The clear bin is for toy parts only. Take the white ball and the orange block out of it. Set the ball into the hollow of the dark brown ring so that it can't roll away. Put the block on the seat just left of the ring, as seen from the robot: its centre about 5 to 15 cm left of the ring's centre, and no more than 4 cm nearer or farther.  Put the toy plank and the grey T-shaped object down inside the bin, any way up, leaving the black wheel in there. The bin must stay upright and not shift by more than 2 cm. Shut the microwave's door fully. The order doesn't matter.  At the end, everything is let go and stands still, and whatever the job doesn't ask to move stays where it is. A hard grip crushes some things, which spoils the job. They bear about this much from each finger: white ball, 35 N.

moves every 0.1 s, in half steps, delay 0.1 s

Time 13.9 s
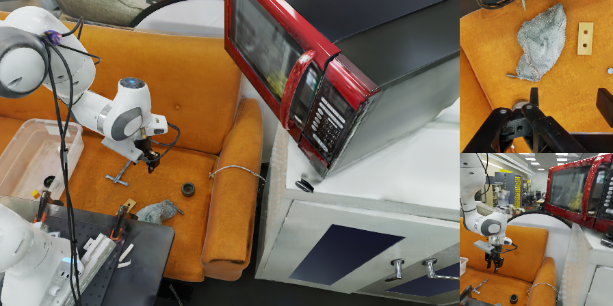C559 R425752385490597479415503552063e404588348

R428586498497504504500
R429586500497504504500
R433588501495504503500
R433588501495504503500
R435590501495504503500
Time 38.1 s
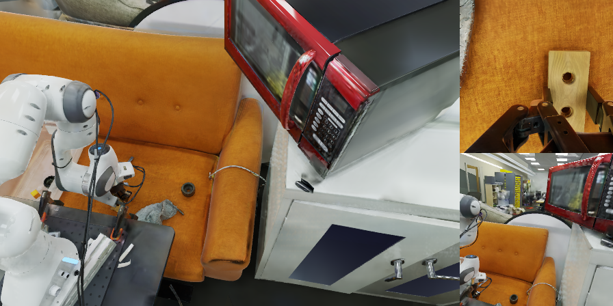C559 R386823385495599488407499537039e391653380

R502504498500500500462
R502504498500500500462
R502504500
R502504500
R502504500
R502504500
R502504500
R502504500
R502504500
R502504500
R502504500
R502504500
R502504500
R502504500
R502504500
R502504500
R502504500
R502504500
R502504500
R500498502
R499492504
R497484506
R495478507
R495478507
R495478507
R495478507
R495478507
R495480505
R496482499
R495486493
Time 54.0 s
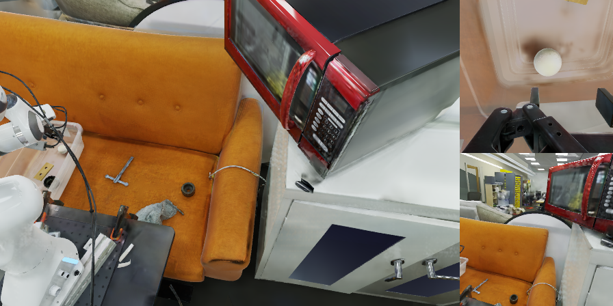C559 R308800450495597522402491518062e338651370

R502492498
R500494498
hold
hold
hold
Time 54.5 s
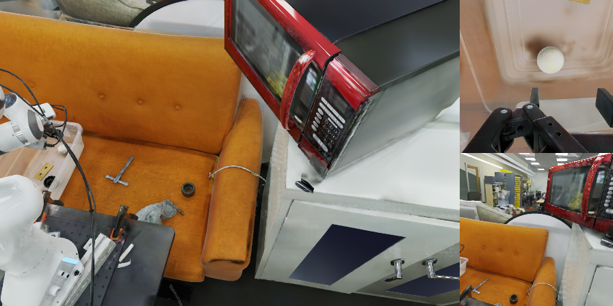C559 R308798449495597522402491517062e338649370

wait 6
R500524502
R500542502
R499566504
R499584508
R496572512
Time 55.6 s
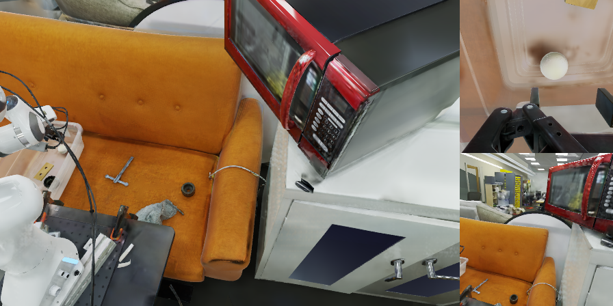C559 R309802448496598522402492517062e338652370

R496570514
R494562515
R494558517
R494550515
R496546516
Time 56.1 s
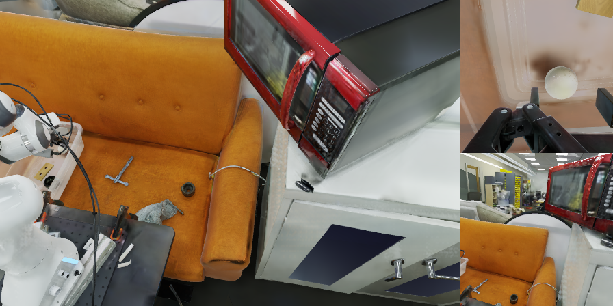C559 R309812448496597522402492516062e339662369

R496540514
R496536512
R499534510
R499534510
R499534508
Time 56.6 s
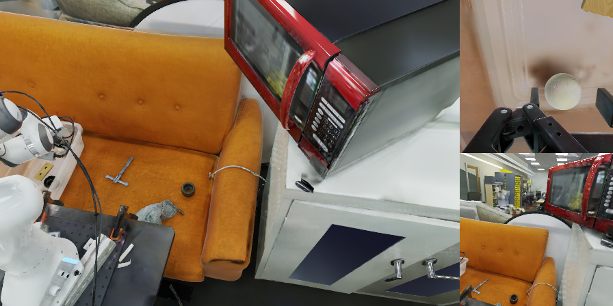C559 R308817449495597523402491515062e340668368

R501528508
R501524508
R501518508496504501500
R501514506496504501500
R501512506496504501500
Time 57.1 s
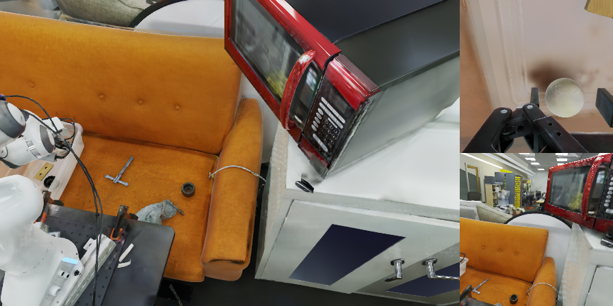C559 R308819449495597523402492515062e340672368

R501512504496504501500
R501510504
R500508502
R496506499
R494502497
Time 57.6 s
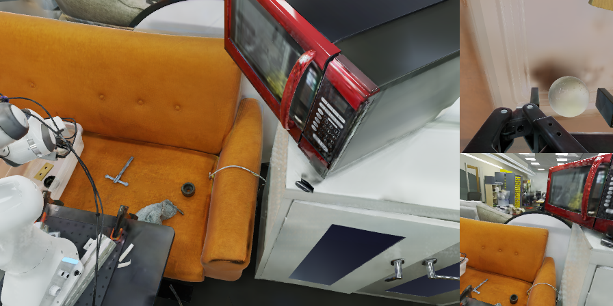C559 R309821450495597522402492517062e341674368

R494500497
hold
hold
hold
hold
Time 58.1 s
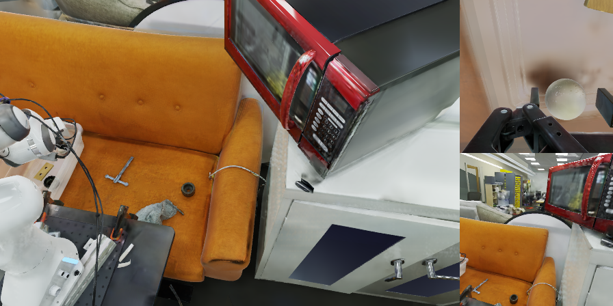C559 R308821450495597522402491517062e342674368

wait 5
R502498498500500500479
R502498498500500500479
R502498498500500500482
R502498498500500500492
hold
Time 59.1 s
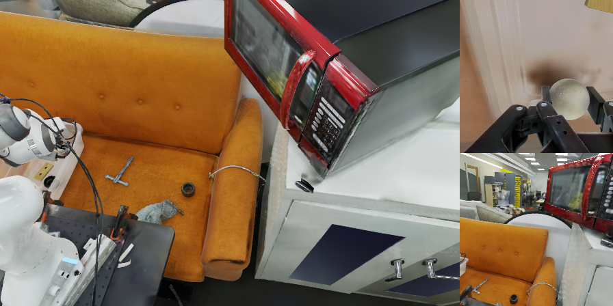C559 R308821450495597522402491517040e342674368

hold
hold
hold
hold
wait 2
R500474502
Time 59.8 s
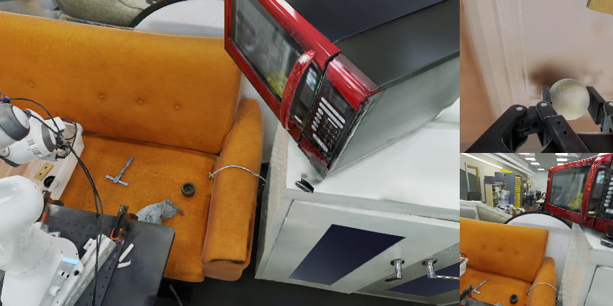C559 R308821449495598521402491517040e341673368

R500448502
R502408500
R507378497
R520356487
R533346478
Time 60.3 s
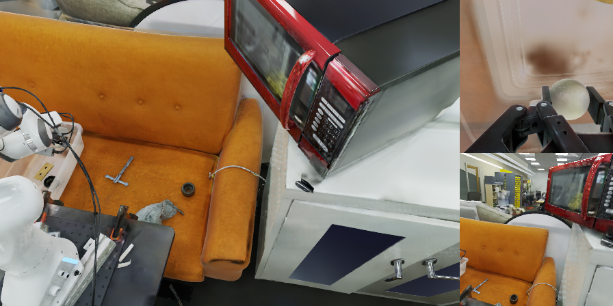C559 R309808452495597523402491518040e341659370

R555348465
R573354458494498499500
R586376452494498499500
R592394452494496499500
R589416454494496499500
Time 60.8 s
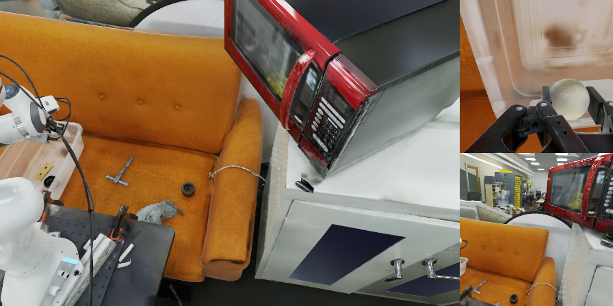C559 R320784448496598521402492519040e345633372

R587432458494496499500
R584446463
R581456469498496502500
R583464471498496502500
R584470476
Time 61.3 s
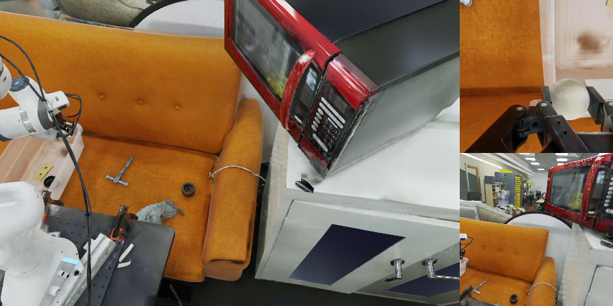C559 R337775440497599516402494519040e355619372

R586476478498496500500
R588480480
R585484482498498500500
R585488484
R587492486500498502500
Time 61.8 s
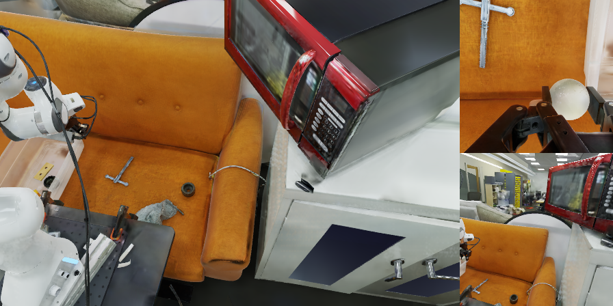C559 R352772434498599513402495519040e365613372

R587494486500498502500
R589498486500498502500
R589502488500498500500
R588504490500496500500
R588508490
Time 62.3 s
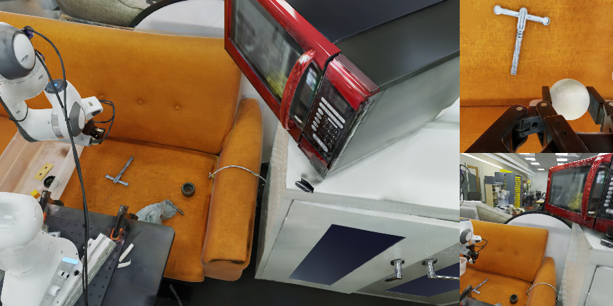C559 R370773428498600509402496519040e377611372

R588510492500498500500
R588512492
R590514493500498500500
R588518492
R590522493500498500500
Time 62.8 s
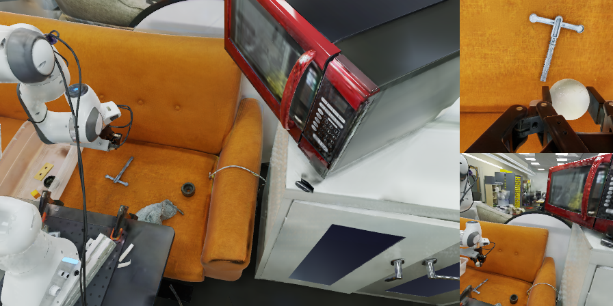C559 R387774423498600507402497519040e388611371

R590526493500498500500
R590532495498498500500
R590536495
R592540495498498500500
R593542497
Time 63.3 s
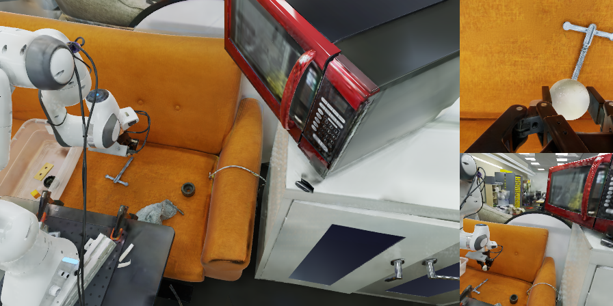C559 R402777417498600504402497519040e398613370

R595544499498498498500
R597546500496498497500
R599548500
R603550498496496497500
R605552497496496497500
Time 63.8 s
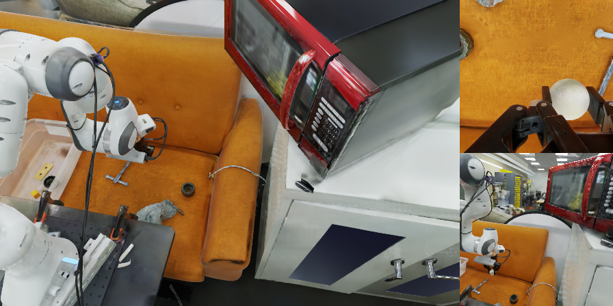C559 R417782412498600502402498519040e409617368

R608552495496498497500
R608554495
R604552496496498497500
R580544503
R574542504
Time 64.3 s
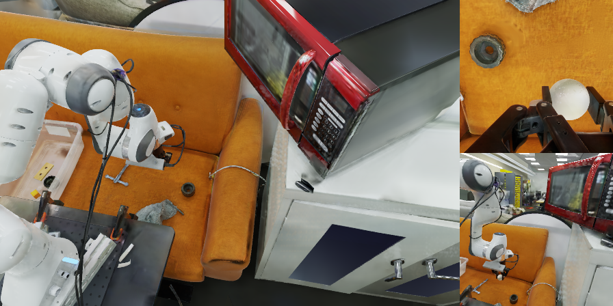C559 R431787408498600501402498519040e417621366

R568540506
R564540505
R558536506
R554534506
R550532507
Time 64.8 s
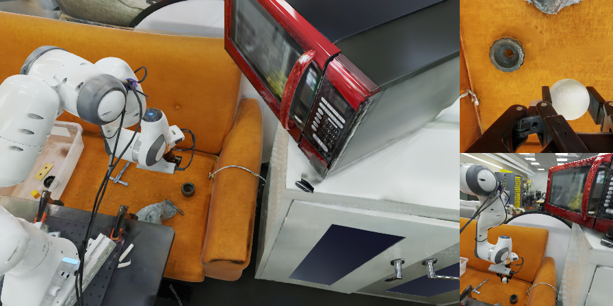C559 R440791406498600500402498519040e423625364

R545530508
R543528508
R541528510
R541528508
R541528508
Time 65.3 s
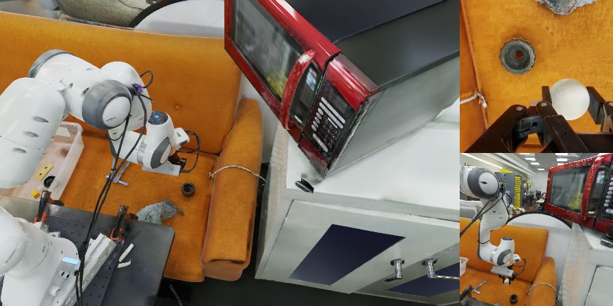C559 R444792405499600500402499519040e425627363

R535526509
R531522510
R525520512
R522520513
R522520513
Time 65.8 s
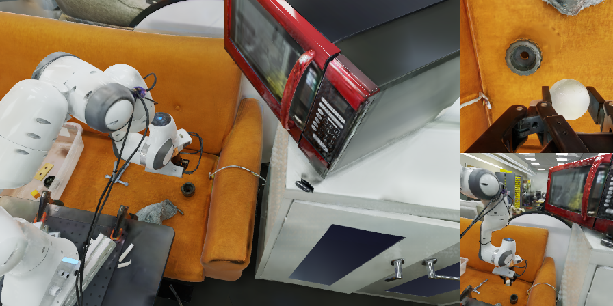C559 R446793404499600500402499519040e427628362

R522520513
R520518513
R517512510
R511506508
R505502505
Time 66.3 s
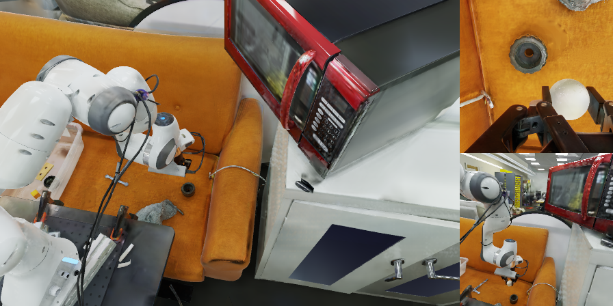C559 R448795406499600500402499517040e427631363

hold
R498496500
R496496497
R496496497
R496496497
R496496497
R496496497
R496496497
R496496497
R510510485
R524524475
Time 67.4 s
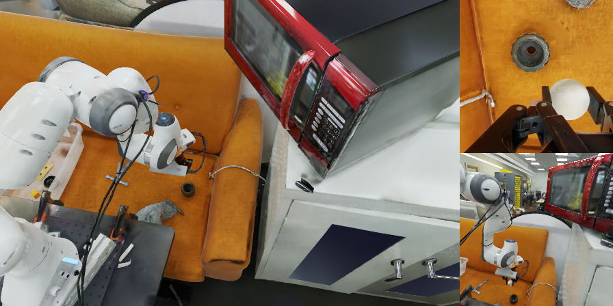C559 R449796406499600500402499517040e428632363

R539544465
R548562460
R542556474
R536562485
R529562498
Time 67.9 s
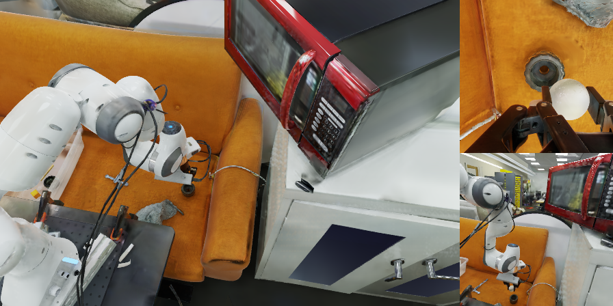C559 R453801399498600498402499518040e431636361

R524562503507498497500
R521554507507498497500
R519550509507498497500
R517544510507498497500
R516540512507500497500
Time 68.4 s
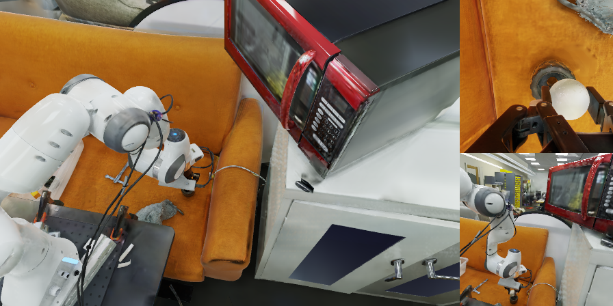C559 R455809397498600497402498518040e433643360

R514538512507500497500
R514536512507500497500
R515536510507500497500
R513534510507500497500
R513528510507500497500
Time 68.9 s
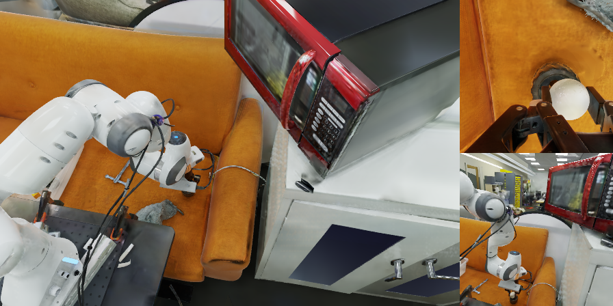C559 R455814397498600497402498518040e433647360

R513522510507500497500
R513518510507500497500
R513514510507500497500
R511512508505500497500
R508510503
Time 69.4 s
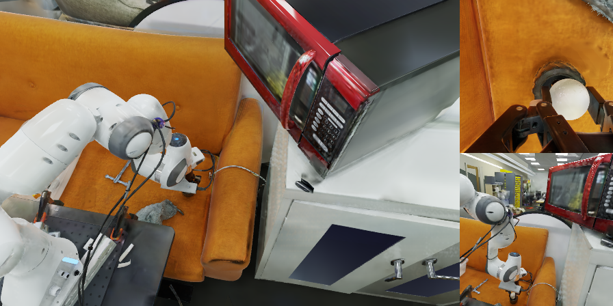C559 R456815398499600499402499518040e433650360

R504506503
hold
hold
hold
hold
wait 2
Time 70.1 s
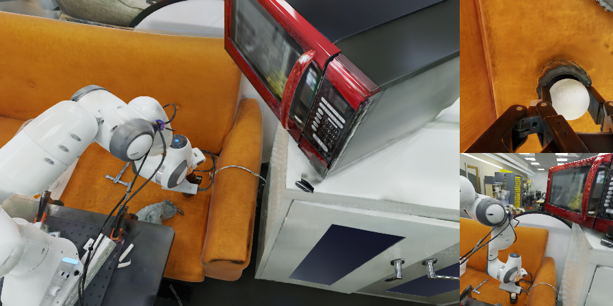C559 R457817399499600500402499518040e433651360

R498498498500500500515
R500498498500500500515
R500498498500500500512
hold
hold
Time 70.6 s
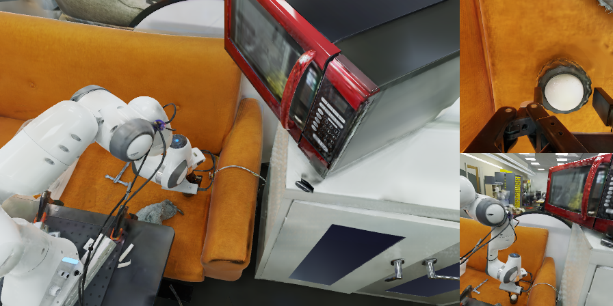C559 R457817399500600500402500517056e433651360

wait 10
R498474500
R498448500
R488426502
R475410505
R448418511498502502500
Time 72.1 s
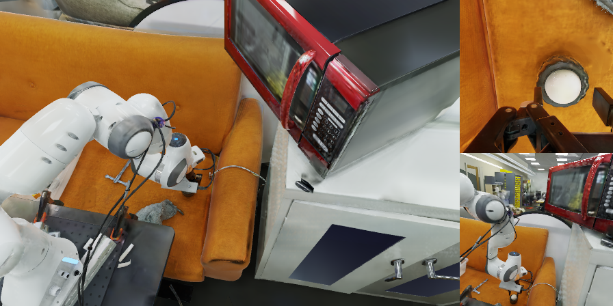C559 R457812399500600501401500517056e433647360

R423434517496504501500
R402452522496506501485
R395464526496508501485
R398470524496508499488
R406472523496510499500
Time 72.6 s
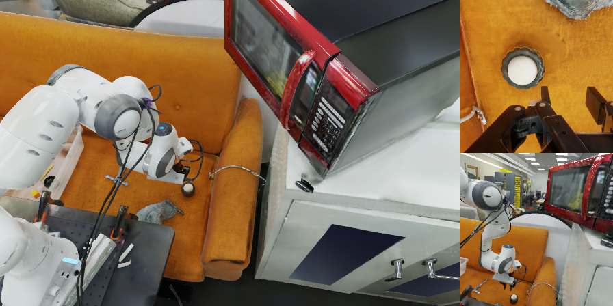C559 R444803403499600500402499519041e426637365

R412474522496512497500
R416474522496512497500
R416474522496512497500
R416476522494510497500
R416476522494510497500
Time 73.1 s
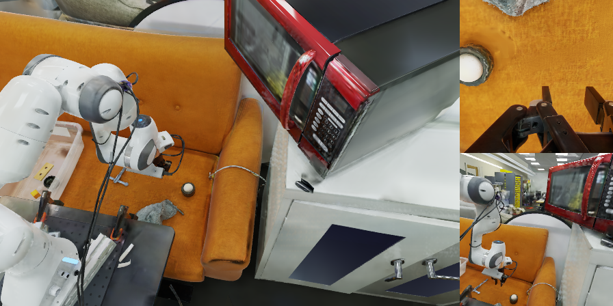C559 R424800409498600499403498524040e414634371

R416476522494512497500
R416478522494512497500
R416478522494512497500
R414478520494510497500
R414480520494510499500
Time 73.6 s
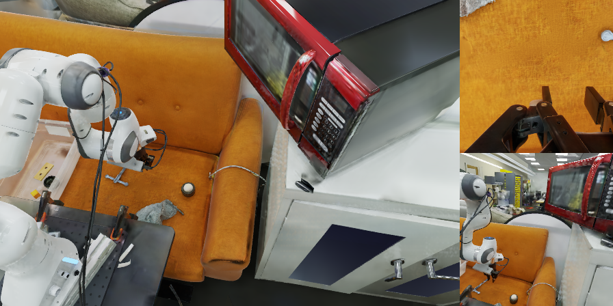C559 R407798414498600499404499529040e401631376

R412480520494512499500
R415480518492512499500
R438484511492510499500
R442484510492508499500
R448486509492508499500
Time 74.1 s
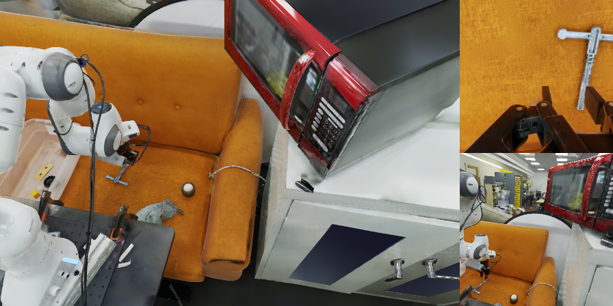C559 R394796418499600499405499532040e391630378

R452486509492508499500
R460488509492508499500
R464490509492506501500
R469490508492506501500
R473492508492506501500
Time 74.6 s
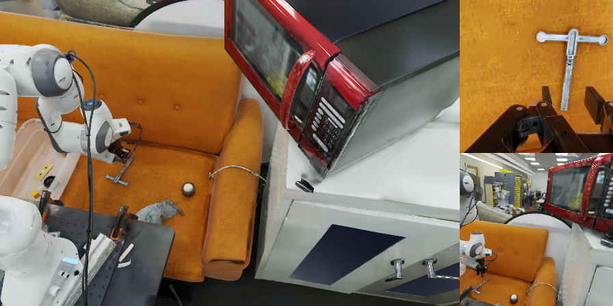C559 R386795420499600498406500535040e386629378

R473492508494506501500
R471494508494506501500
R469494508494506501500
R467494507494506501500
R473494506492506501500
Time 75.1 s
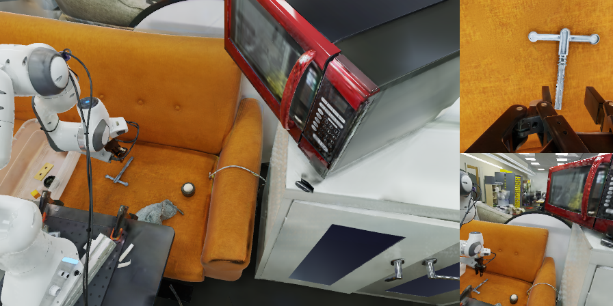C559 R384795421499600498407500536040e384629378

R479494505492504501500
R485494504494504501500
R488494502494504501500
R490494501494504501500
R490494501494504501500
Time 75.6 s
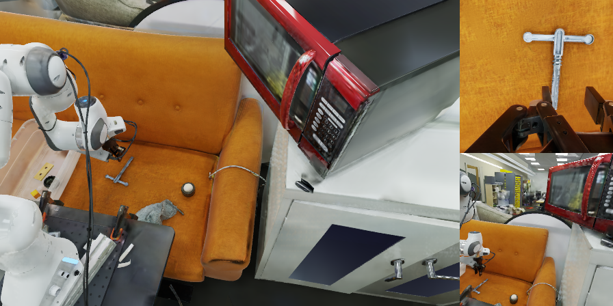C559 R382795422499600498407500537040e382628378

R488494502
R490496503
R494498499
hold
R503502496
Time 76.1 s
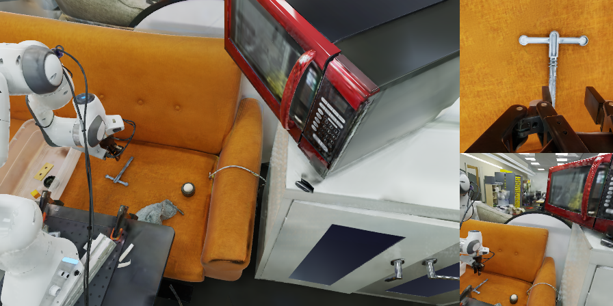C559 R380794422499600495408501538040e381628378

R504502499
R504502499
R504502499
R504502499
R504502499
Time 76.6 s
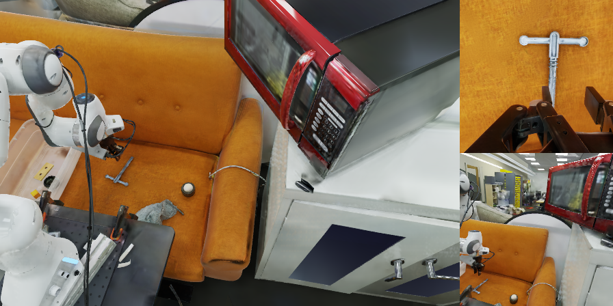C559 R380794422499600495407501538040e381628378

R502502498
hold
hold
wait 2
R495522493
R494542487
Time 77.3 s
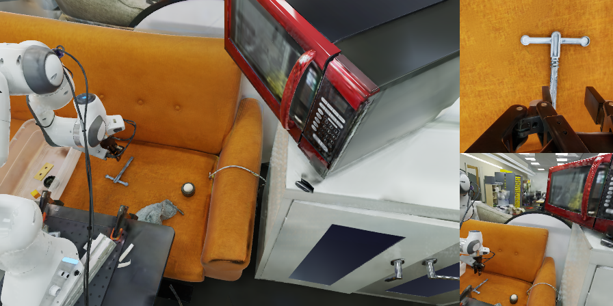C559 R381794422499600495407501538040e381628378

R490564482
R490582486
R488592496
R490596503506502499500
R492574511506502499500
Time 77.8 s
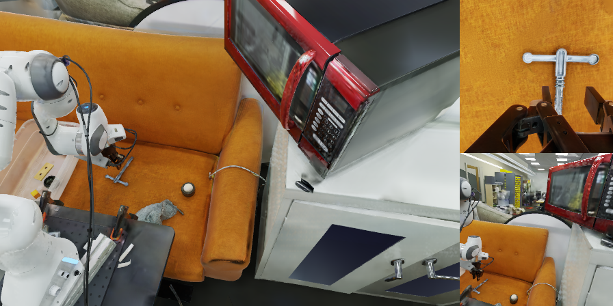C559 R380804416498600492407501538040e381635380

R494568517507502497500
R495560522507502497500
R495556522508502497500
R495548520508502497500
R497544518507502497500
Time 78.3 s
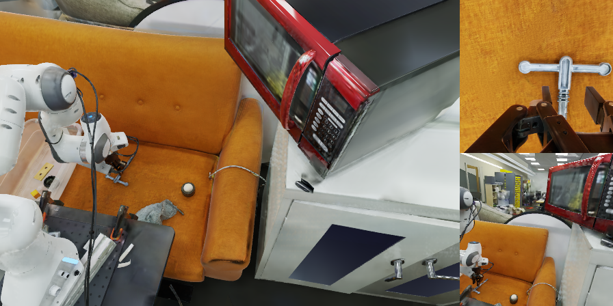C559 R379814415498600492407501538040e381646381

R497540518507502497500
R497534518507502497500
R497532518507502497500
R498530516507502497500
R498530516507502497500
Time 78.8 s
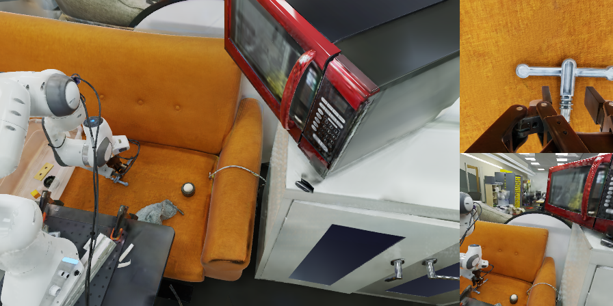C559 R379820415498600493407501538040e381651381

R498528516507502497500
R498522516507502497500
R498516516507502497500
R498512516507502497500
R498510516507502497500
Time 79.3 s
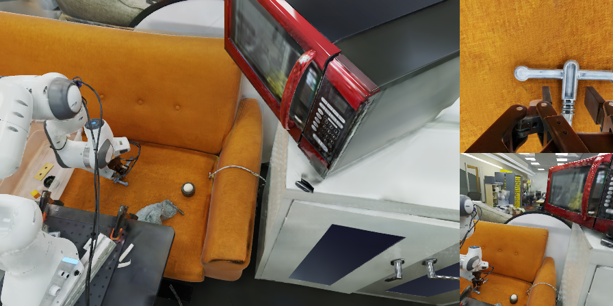C559 R379822416498600493407501538040e380654381

R498508512
R501506506
R504504503
R506502501
R504498501
